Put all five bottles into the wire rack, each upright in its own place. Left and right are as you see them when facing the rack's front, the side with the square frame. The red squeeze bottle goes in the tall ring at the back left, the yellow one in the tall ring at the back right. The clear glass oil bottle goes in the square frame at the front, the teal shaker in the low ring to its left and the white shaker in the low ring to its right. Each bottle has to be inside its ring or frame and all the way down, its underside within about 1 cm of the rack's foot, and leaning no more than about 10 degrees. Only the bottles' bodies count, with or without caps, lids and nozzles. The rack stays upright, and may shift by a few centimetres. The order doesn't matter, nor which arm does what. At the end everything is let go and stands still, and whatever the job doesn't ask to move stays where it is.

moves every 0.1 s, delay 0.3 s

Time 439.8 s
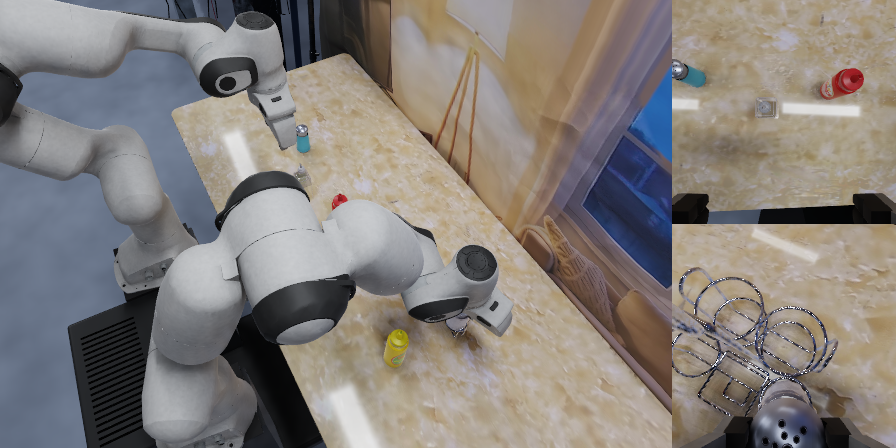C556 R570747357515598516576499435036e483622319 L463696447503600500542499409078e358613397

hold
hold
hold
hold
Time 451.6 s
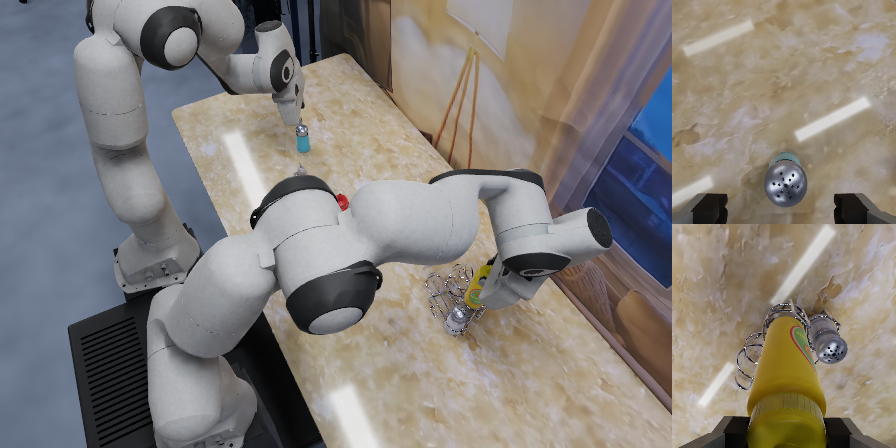C556 R578725368464591521449500414037e492631325 L473737511521598499493500400057e415615434

R501515501
R500512501
R500514500
R500513500
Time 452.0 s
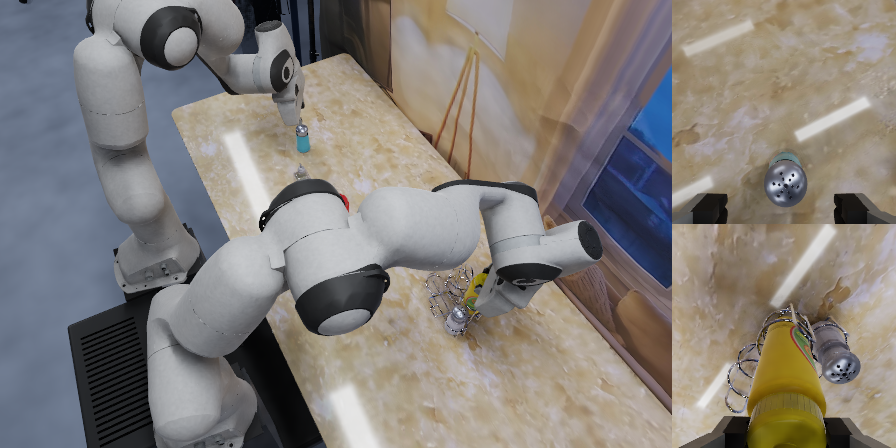C556 R578733368464591521449500414037e494633326 L473737511521598499493500400057e415615434

R501509500
R501506500
R501508500
R500509500
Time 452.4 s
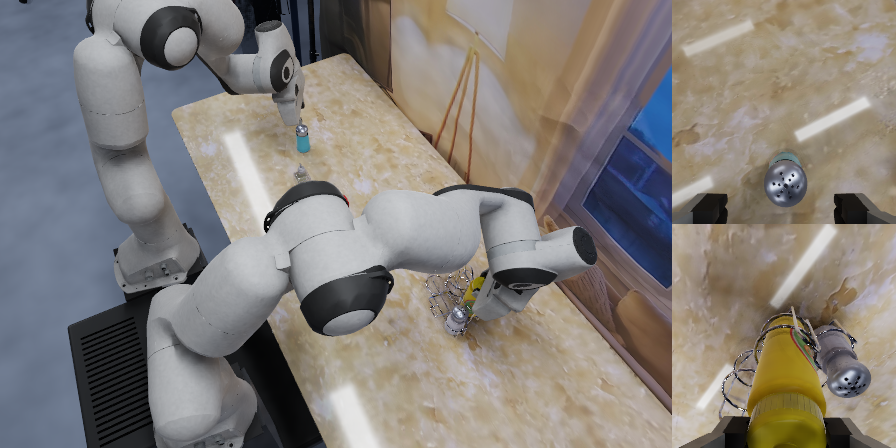C556 R578737368464591521449500414037e495635327 L473737511521598499493500400057e415615434

R500508500
R500505500
R501502500
hold
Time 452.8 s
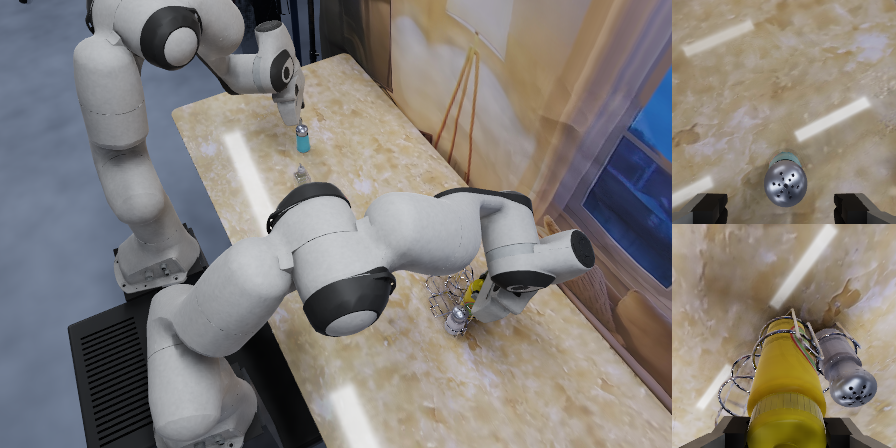C556 R578740368464591521449500414037e496635327 L473737511521598499493500400057e415615434

hold
L500509499
L500519498
L500527498500501500500
L502528499
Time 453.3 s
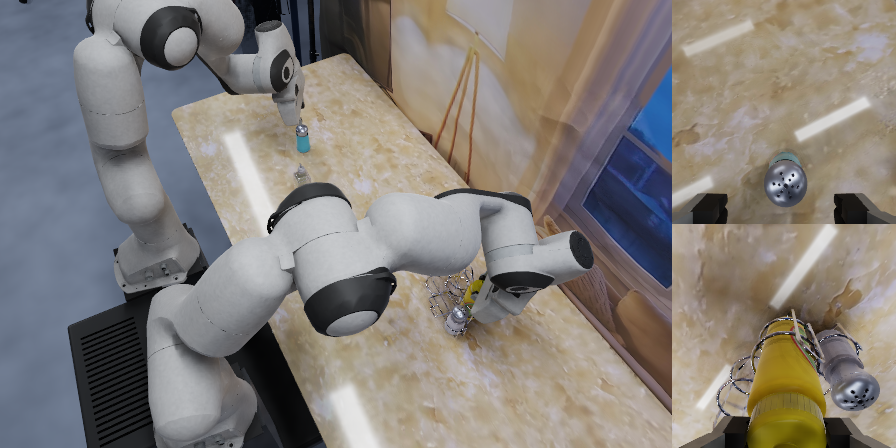C556 R578740368464591521449500414037e496636327 L473738510521598499493500400057e417616435

L502522501
L501519502
L501514502500500500493
L502509501500500500493
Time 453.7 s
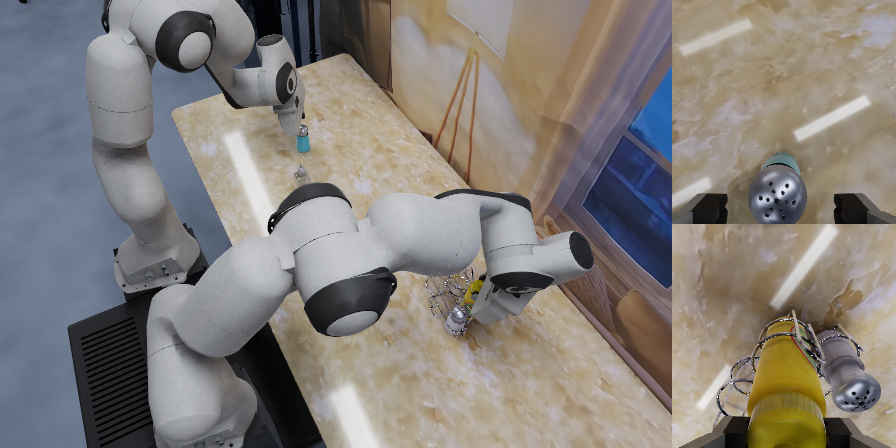C556 R579740368464591521449500414037e496636327 L473749509521598498493500400057e421619438

R500500500500499500515 L502504501500500500486
R500500500500499500515 L501502501500500500486
R500500500500500501513 L500501502500500500486
L501501501500500500486
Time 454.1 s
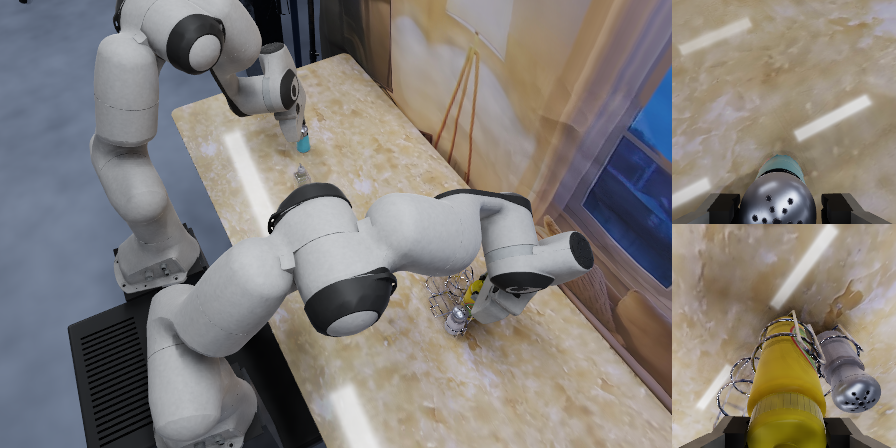C556 R579740368464591522449500414038e496636327 L473753509521598498493500400046e424621440

L501501501500500500493
L501501501500500500493
R500493498 L504493495500500500493
R500485496 L508486489
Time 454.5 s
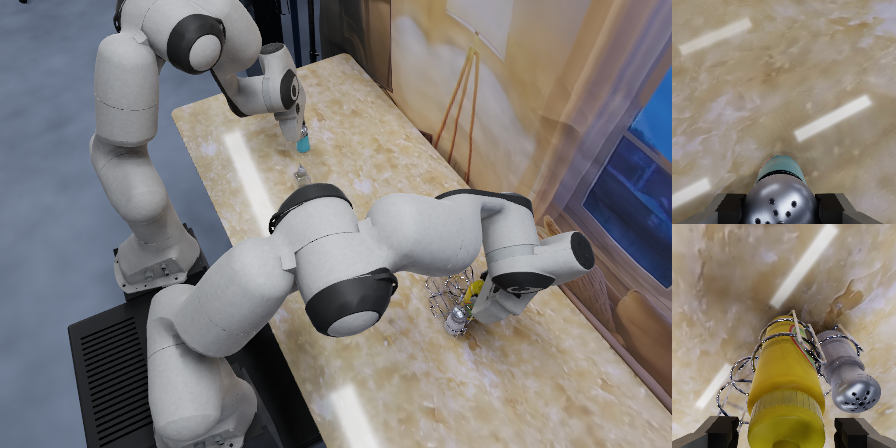C556 R579741368463591521449500414051e496636327 L473753510521598498493500400037e424621440

R498479492 L513479480
R496478489 L514479476
R492482485 L515483473
R490484483499499499500 L516485472
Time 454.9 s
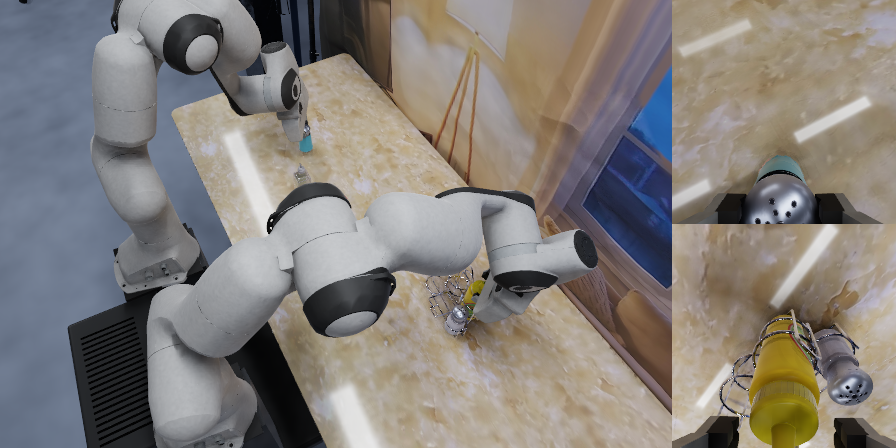C556 R579735367463590522449500414051e495634326 L477748506522598498492500400037e422619437

R489484482 L516486472
R487487482499498499500 L516487472
R486490481 L516489471
R486492481500498499500 L517490471
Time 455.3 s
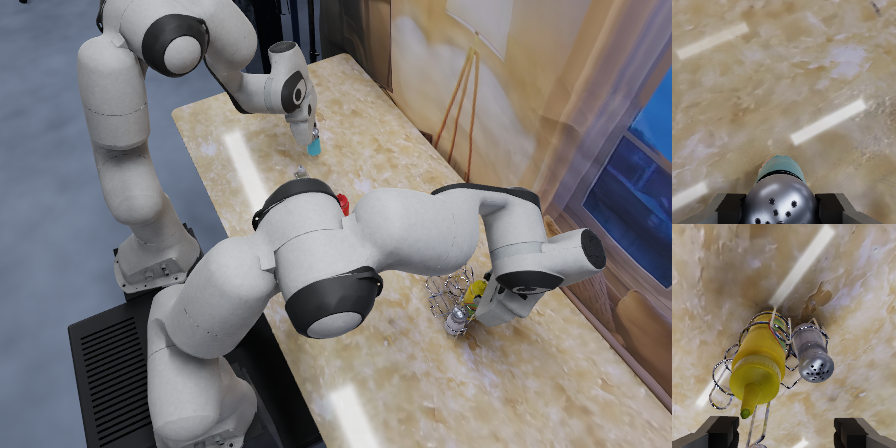C556 R576728360464591521450500414051e490629323 L484742494521598498492500400037e418615431

R486493481500498498500 L517491471
R486494481499497498500 L518492470
R485495481499497499500 L517494470
R486496481499498499500 L517495470
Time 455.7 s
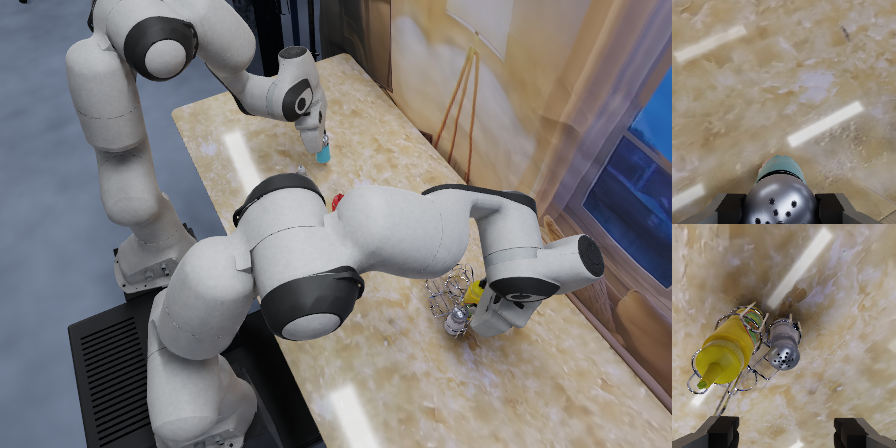C556 R571724353464591520452501412051e484623321 L491738483521598498492500400037e416613426

R485496480499498498500 L517495470
R484497480499498498500 L518495471
R484497481499498498500 L518496470500501501490
R485497481499497499500 L518497470
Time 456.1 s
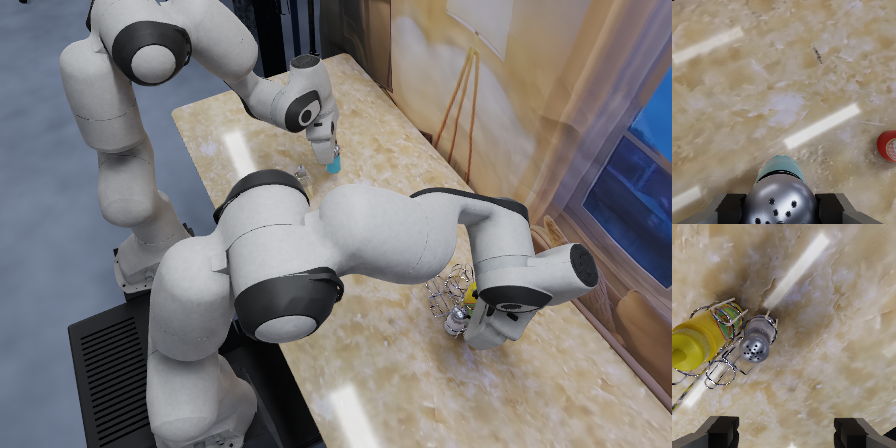C556 R565722345465592518455500411051e478619318 L499736470521598498492500400037e416612423

R485498481499497499500 L518497471
R485498481499498499500 L519498471
R485498480499498498500 L519499471
R485499480499497498500 L519499470
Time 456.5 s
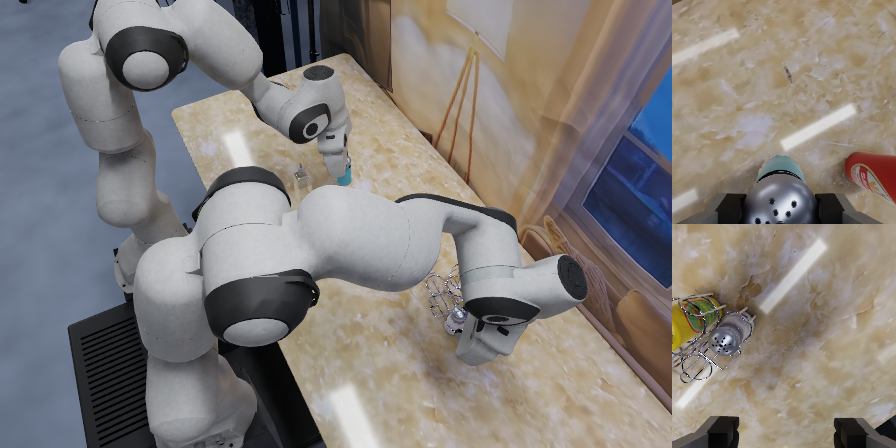C556 R559721338466593515458500409051e472615316 L507735457520598498491499400037e417612420

R485499481499497498500 L519499471
R485499481 L518499471
R485498480500498498500 L519499471
R484498480500497498500 L519499470
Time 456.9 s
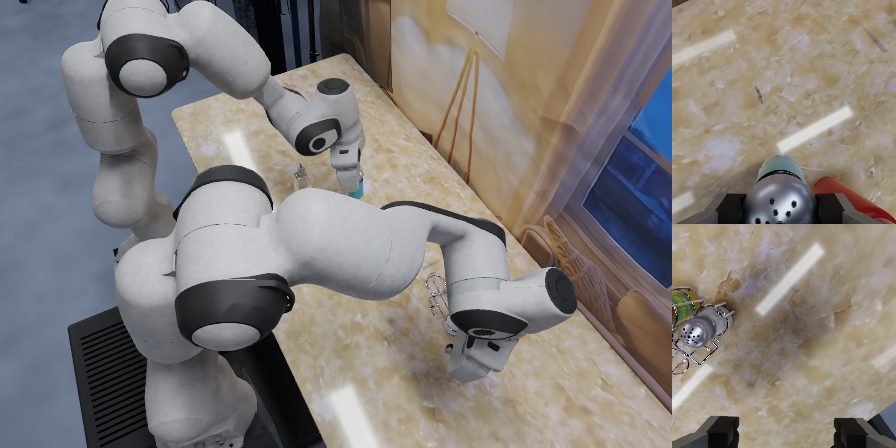C556 R554721330467594513461500408051e466612314 L514734445520598498491499400037e419613417

R484499481499497498500 L519500471
R484499481 L518500471
R486499481499498499500 L519500471
R485498480499498498500 L519500471
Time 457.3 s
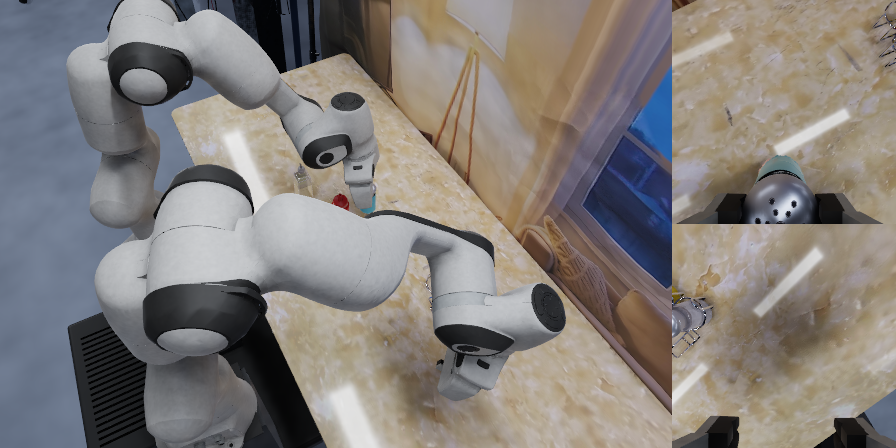C556 R548720322469594512464500407051e460610312 L522734432521598498491499400037e423614414

R485498481499497498500 L519501471
R484498481500497498500 L518501470
R485498481 L518500470
R485498480499498499500 L519500471
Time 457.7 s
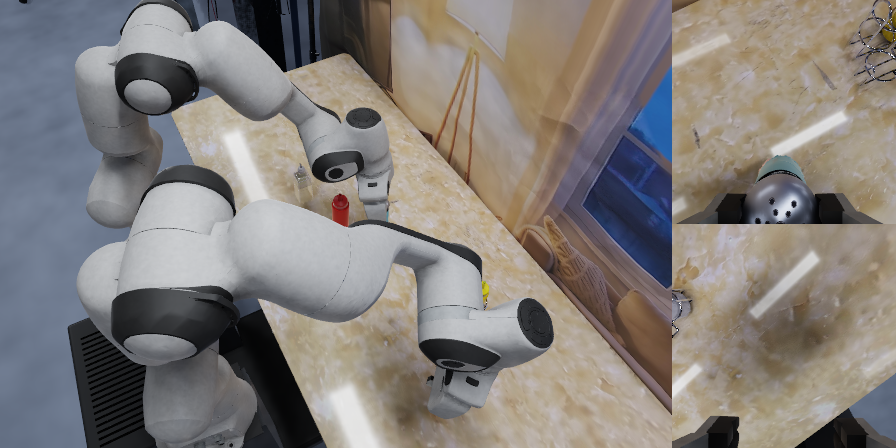C556 R542719314470595510467500406051e454608310 L529735420520598498491499400037e427616410

R485498481499497498500 L519501471
R485498481499497498500 L519502471
R484498481 L518502470
R484498481499498499500 L518501471
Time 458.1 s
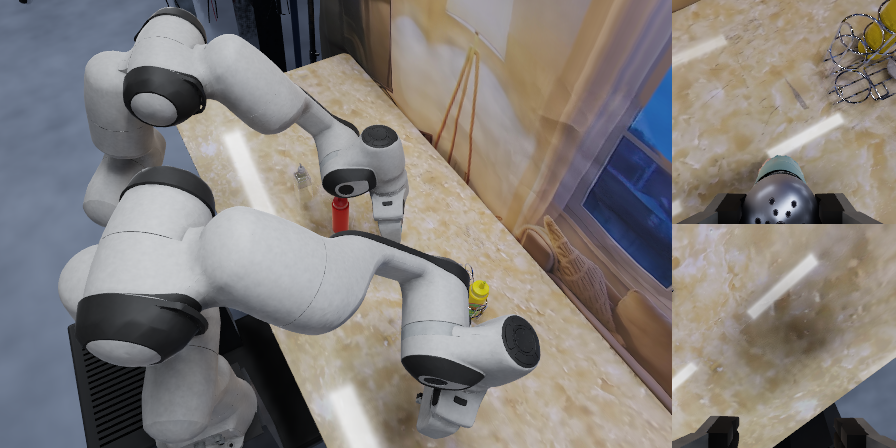C556 R536718307472595509470500405051e448607308 L537735407520598497491499400037e431619406

R485497481499497498500 L518502470
R486497482499497498500 L518502472
R490499488 L511501483
R493500492 L509500487
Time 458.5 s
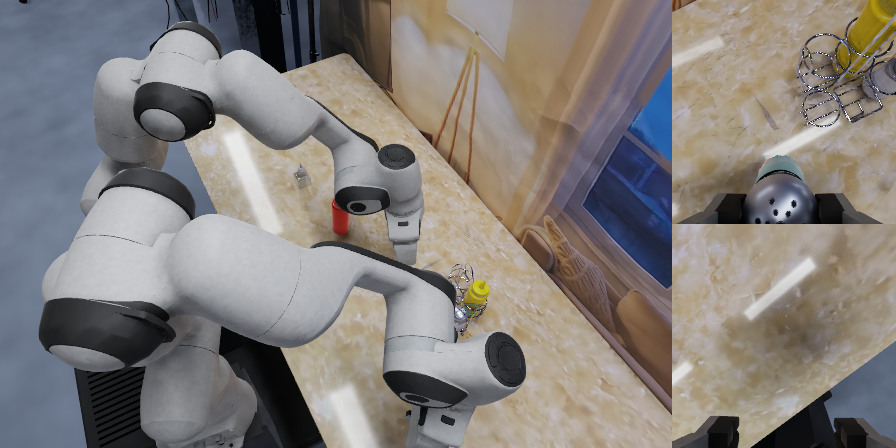C556 R530717299473596507473500404051e442606307 L544736394520598497491499400037e436623402

R494500492 L508500488
R493499490500499499500 L511501483
R493499492 L509502486
R494499495 L507500492
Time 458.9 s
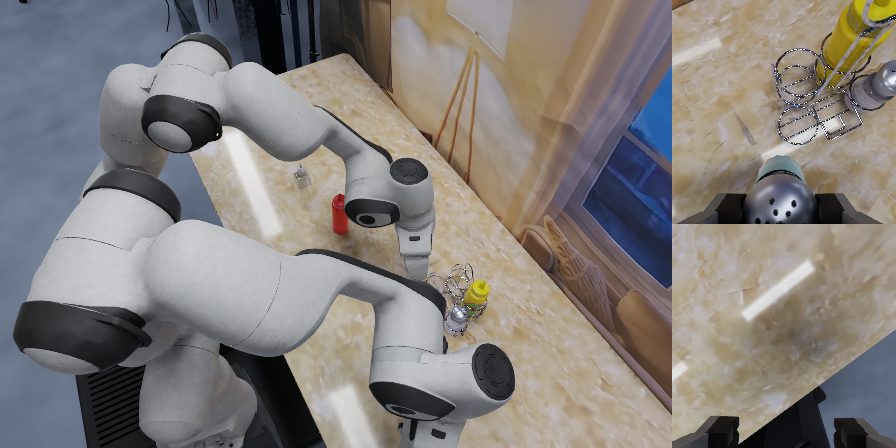C556 R527717295474596507474500403051e438606307 L548736387520598497491499400037e439626399

R495500496 L505499495
R496500495 L505500494
R496500495 L505501494
R496500495 L505500495501501500490
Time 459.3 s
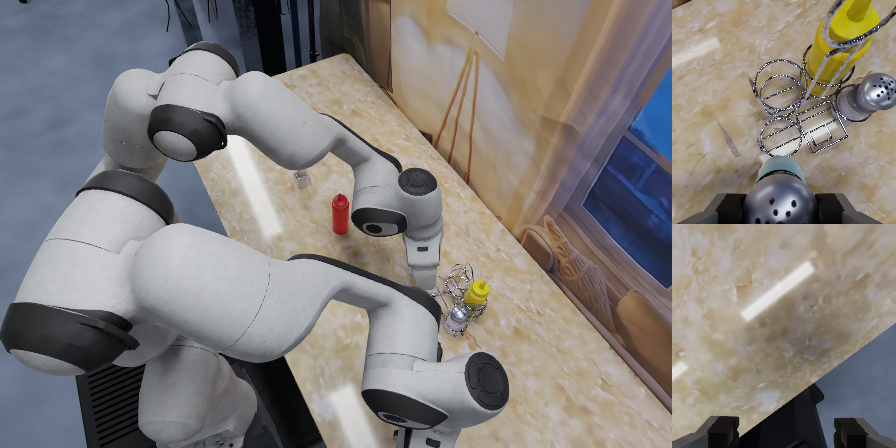C556 R525716292475596507475500403051e436606306 L551737382520598497491499400037e442628397

R496499495 L505500495
R496499496 L504500496
R497499499 L502500498
hold
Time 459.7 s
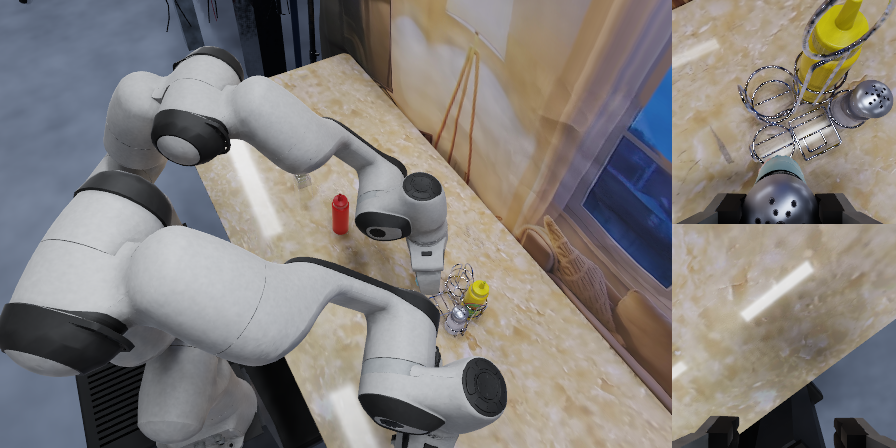C556 R524716290475596507475500403051e435606306 L553738380520598498490500400037e443630397

hold
hold
hold
hold
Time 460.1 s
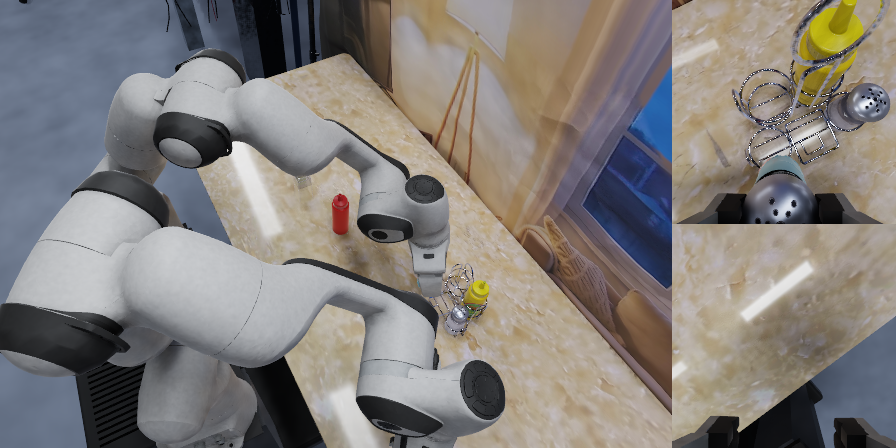C556 R524716290475596507475500403051e434606306 L554738379520598498490500400037e443630396

hold
hold
hold
L504500501
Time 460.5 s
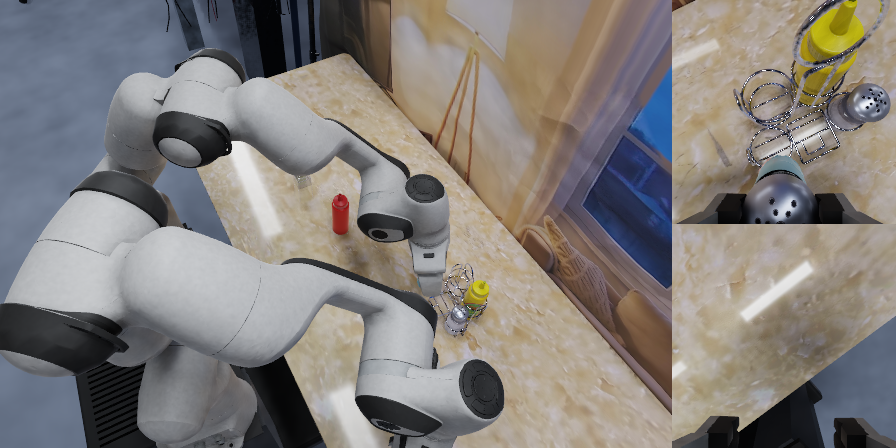C556 R523716290475597507475500403051e434606306 L554738380520598498490500400037e444631396

L508500503
L514502504
L516505505499500500490
L515507504
L511507503
L507508501
L504509499
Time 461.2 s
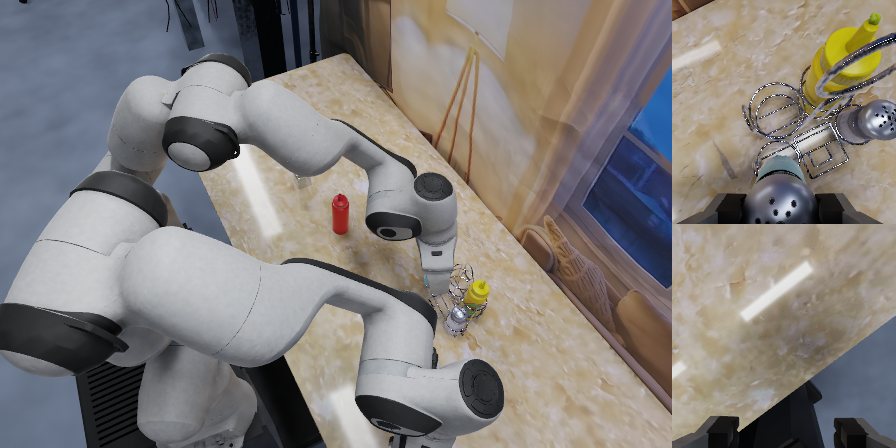C556 R523716290475597507475500403051e434606306 L559739382520598498491500400037e446633397

L502510499
L501510499
L501506500
L501506499
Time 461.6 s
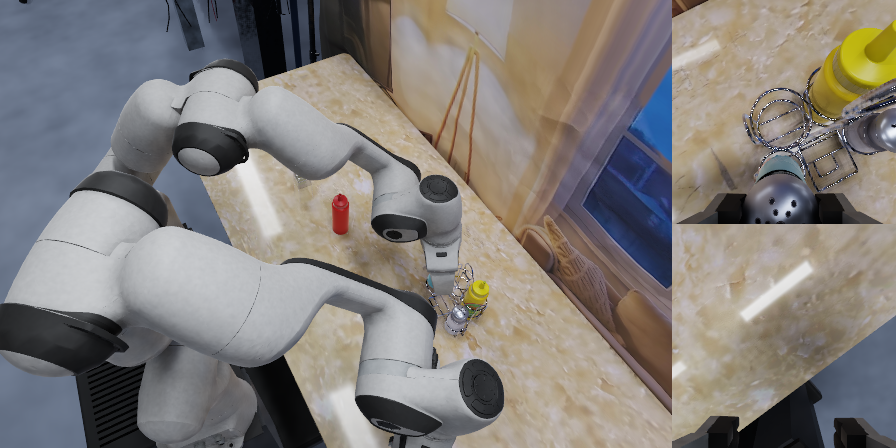C556 R523716290475597507475500403051e434606306 L561742382520598498491500400037e449636397

L501506499
L501506499
L501506500499503500490
L501505500499507500490
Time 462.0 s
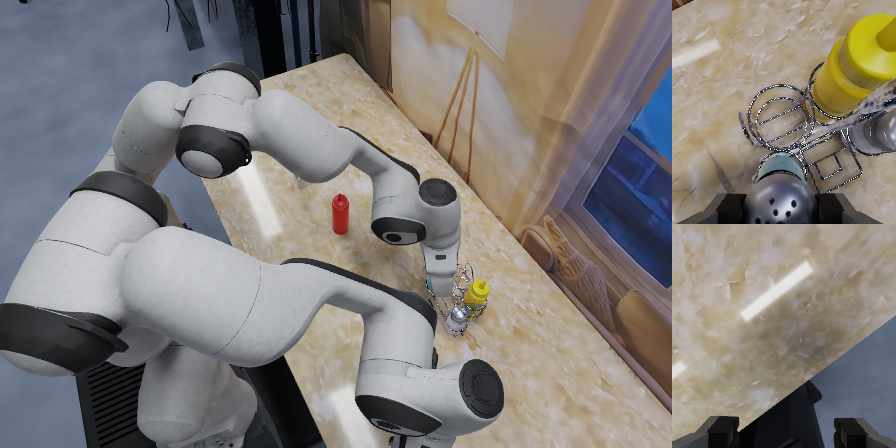C556 R523716290475597507475500403051e434606306 L561744382520598498491500400037e450637397

L501505500499510500490
L501505499499512500490
L501503499499508500490
L501502500
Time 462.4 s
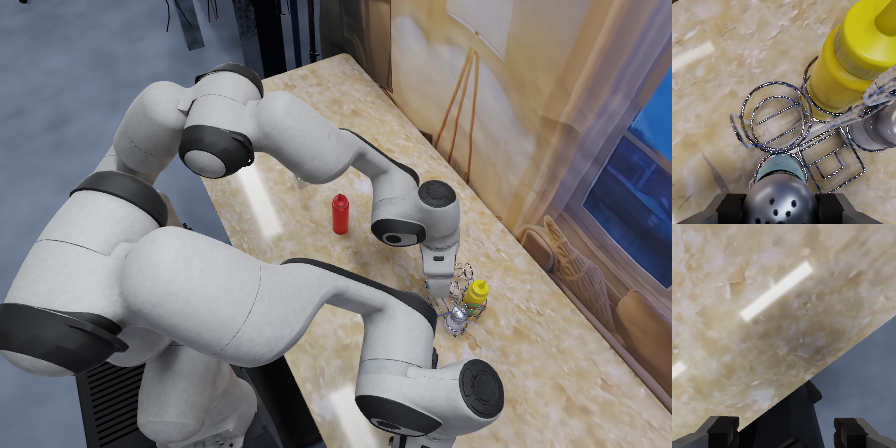C556 R523716290475597507475500403051e434606306 L561746382520598496482500402037e451638398

hold
hold
hold
hold
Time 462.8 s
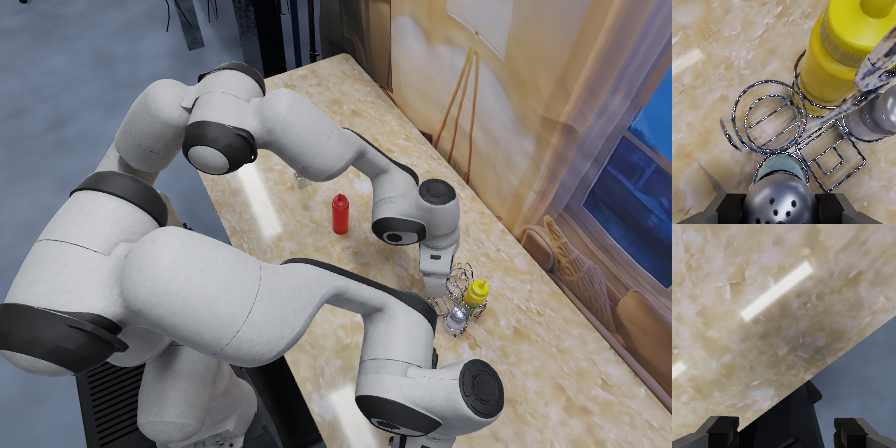C556 R523716290475597507475500403051e434606306 L561747382519598494475499403037e451639399

L501505499
L501509499
L501511500
L501509500
L500505500
L500503499
L500501499500500500518
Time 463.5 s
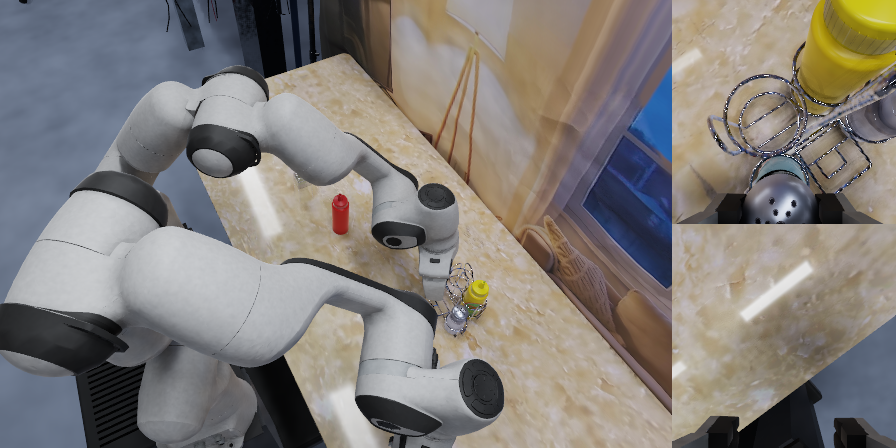C556 R523716290475597507475500403051e434606306 L561751382519598494475499403037e453640399

L500500500500500500518
L500500500500500500515
hold
hold
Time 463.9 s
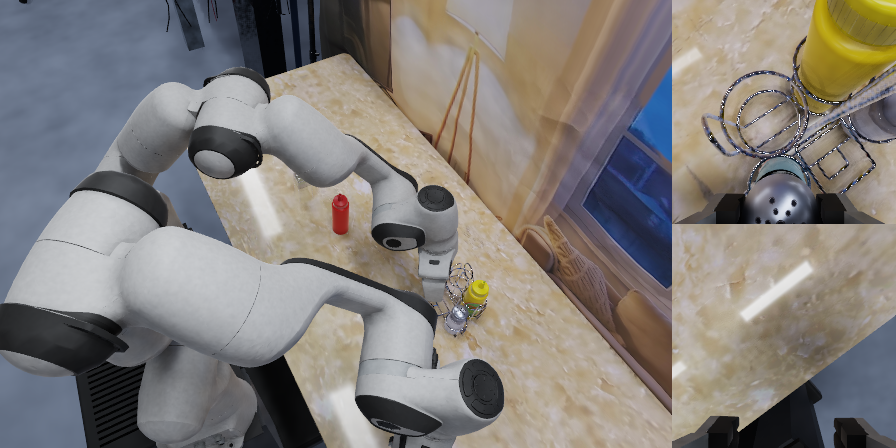C556 R523716290475597507475500403051e434606306 L561751382519598494475499403054e453641399

hold
L494496504
L489492508500499500500
L480487514500497500500
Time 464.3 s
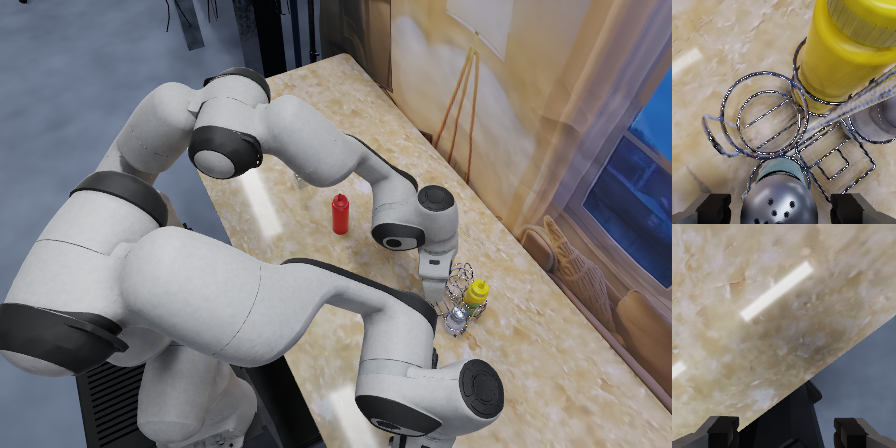C556 R523716290475597507475500403051e434606306 L561752382519598494475499403054e452640399

L475487517500495500500
L472488518500495499500
L472489519500495499500
L472489519500494500500
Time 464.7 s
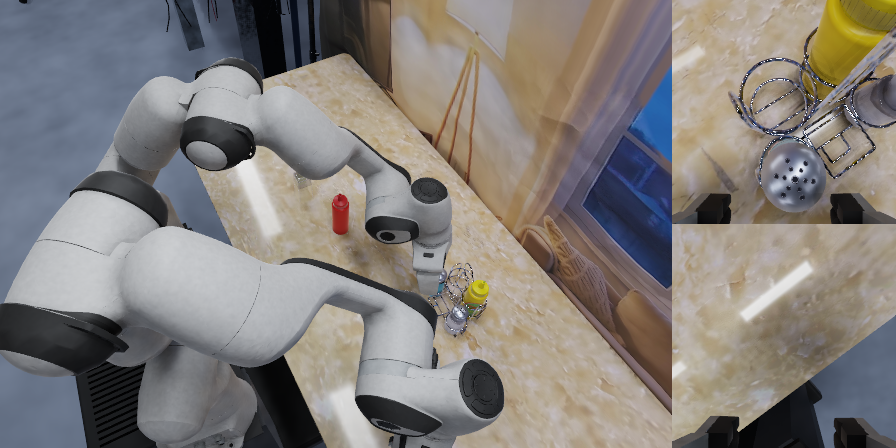C556 R523716290475597507475500403051e434606306 L555748387519598495479499402054e448635401

L472489520500494500500
L473488519500495499500
L473488520500495499500
L473488520500494500500
